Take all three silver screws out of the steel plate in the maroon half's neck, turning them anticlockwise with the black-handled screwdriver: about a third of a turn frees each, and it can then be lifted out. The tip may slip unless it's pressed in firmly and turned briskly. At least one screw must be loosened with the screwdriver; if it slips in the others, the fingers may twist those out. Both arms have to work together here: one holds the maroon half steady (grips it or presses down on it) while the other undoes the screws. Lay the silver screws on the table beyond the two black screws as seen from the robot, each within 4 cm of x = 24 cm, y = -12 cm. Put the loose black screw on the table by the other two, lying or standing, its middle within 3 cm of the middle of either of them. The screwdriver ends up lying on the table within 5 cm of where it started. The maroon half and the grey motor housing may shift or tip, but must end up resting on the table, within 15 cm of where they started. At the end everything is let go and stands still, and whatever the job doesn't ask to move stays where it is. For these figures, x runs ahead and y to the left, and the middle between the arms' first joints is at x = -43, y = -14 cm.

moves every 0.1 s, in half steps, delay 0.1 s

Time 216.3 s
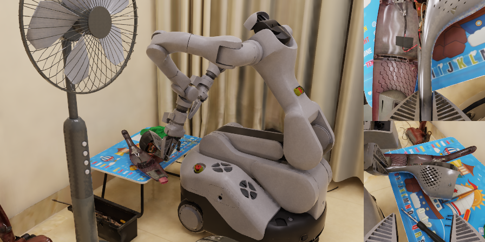C520 R497671742446574461441499580079e625590778 L475705683467594489572533561016e476554653

L516512503505494503490e523488535
L509508504505496503490
L507506508505498503490
L506508505505498503490e520492527
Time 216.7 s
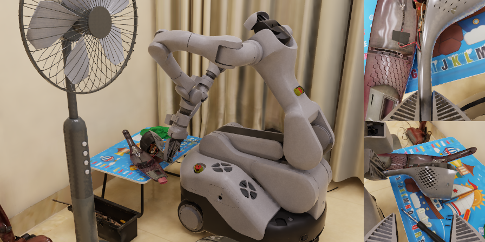C520 R497671742446574461441499580079e625590778 L478708683466593491568532566016e479553658

L504506502e526484534
L502502505503500504490
L502504505505498503490
L503508504505498503490
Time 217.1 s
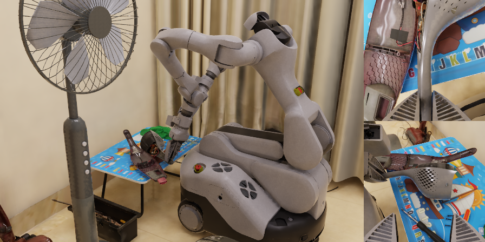C520 R497671742446574461441499580079e625590778 L479709683464593493567531567016e482553662

L501506503e516496518
Le516492518
L498498504
L498498504
